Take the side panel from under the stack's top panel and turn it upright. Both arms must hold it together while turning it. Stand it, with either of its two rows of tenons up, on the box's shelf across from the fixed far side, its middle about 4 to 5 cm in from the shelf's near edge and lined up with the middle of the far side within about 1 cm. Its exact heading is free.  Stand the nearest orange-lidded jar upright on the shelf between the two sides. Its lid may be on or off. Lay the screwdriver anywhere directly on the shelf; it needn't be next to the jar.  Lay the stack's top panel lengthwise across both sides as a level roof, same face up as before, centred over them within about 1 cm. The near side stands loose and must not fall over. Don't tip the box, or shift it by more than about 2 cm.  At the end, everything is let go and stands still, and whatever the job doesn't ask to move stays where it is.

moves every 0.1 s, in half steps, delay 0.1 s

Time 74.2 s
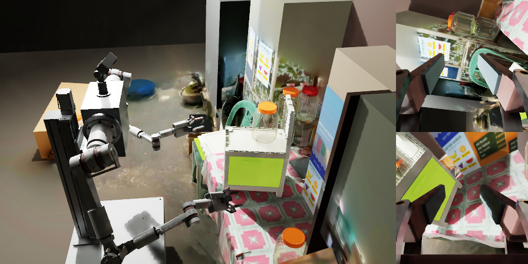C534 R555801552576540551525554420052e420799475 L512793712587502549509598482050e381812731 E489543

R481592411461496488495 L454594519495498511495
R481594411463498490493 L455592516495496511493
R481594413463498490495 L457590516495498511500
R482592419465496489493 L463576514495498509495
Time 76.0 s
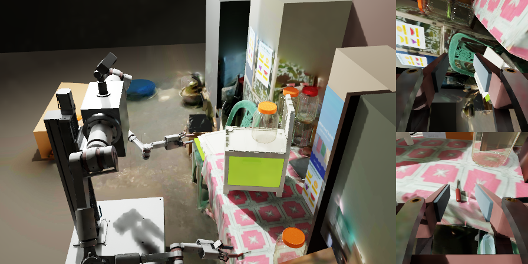C534 R548848517582549530534500406039e403790460 L497826718584516551498597474038e366809736 E489543

R513518511500496500500
R520526516
R524532518500494500500
R524536520500494500500e548494497
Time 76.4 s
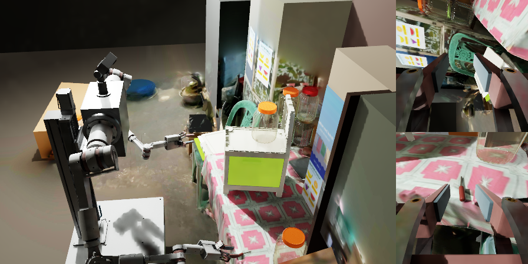C534 R551853520581549532537500407039e407791460 L497826718584516551498597474038e366809736 E489543

R521532512498496500494
R519526510498498500494
R515520509500498500491
R509516505500500500494
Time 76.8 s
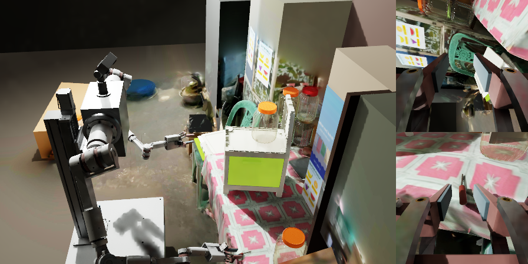C534 R555860522580549534539500408033e414790460 L497826718584516551498597474038e366809736 E489543

R504512502500500500495
R504506502
R502504500500500500494
R500500500498500500494
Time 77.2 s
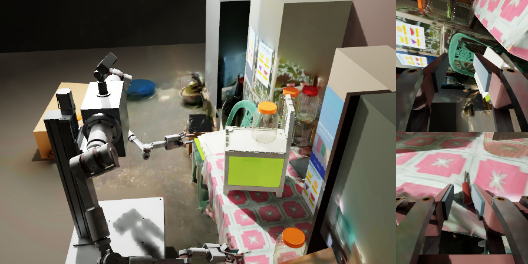C534 R555862524580549534539500408027e417790460 L497826718584516551498597474038e366809736 E489543

R500500500500500500487
R502498500500500500487
R498502500498500502489
R500498498500500500493
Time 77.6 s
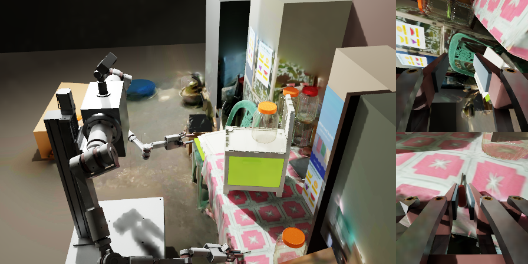C534 R557861523580550534539499408012e418790460 L497826718584516551498597474038e366809736 E489543

R500500500502500500493e503494494
R500500500500500500495
R500500498500500500495
R500500500500500500504
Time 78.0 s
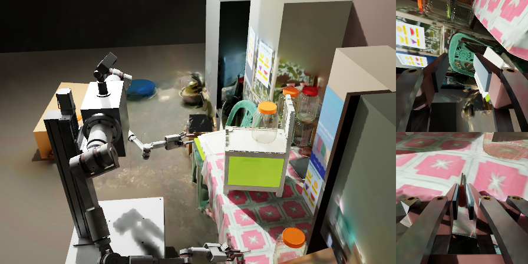C534 R556861524580549534539500408011e417790460 L497826718584516551498597474038e366809736 E489543

hold
hold
hold
hold
